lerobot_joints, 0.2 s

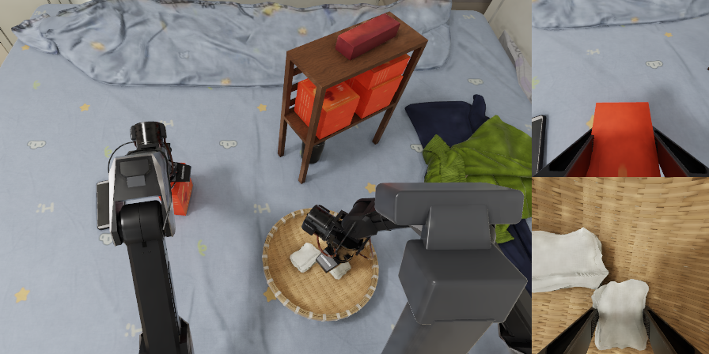R joints 51 135 -94 36 -18 16, 277 -15 24, 3 -3 -100, 56 -83 4, 42. L joints 12 118 -88 13 -12 16, 501 397 106, 47 -7 -88, -13 -99 1, 49. Camera 0 194 876, 53 -4 -85, -4 -100 2
{"right_j1.pos": 51.4, "right_j2.pos": 135.3, "right_j3.pos": -94.4, "right_j4.pos": 36.3, "right_j5.pos": -17.5, "right_j6.pos": 15.8, "right_grip.pos": 45, "left_j1.pos": 12.3, "left_j2.pos": 118.5, "left_j3.pos": -87.9, "left_j4.pos": 13.3, "left_j5.pos": -12.0, "left_j6.pos": 15.5, "left_grip.pos": 52}

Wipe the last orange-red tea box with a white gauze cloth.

{"right_j1.pos": 51.8, "right_j2.pos": 134.7, "right_j3.pos": -95.3, "right_j4.pos": 38.3, "right_j5.pos": -17.5, "right_j6.pos": 16.3, "right_grip.pos": 0, "left_j1.pos": 12.4, "left_j2.pos": 117.8, "left_j3.pos": -88.4, "left_j4.pos": 14.3, "left_j5.pos": -12.1, "left_j6.pos": 15.6, "left_grip.pos": 6}
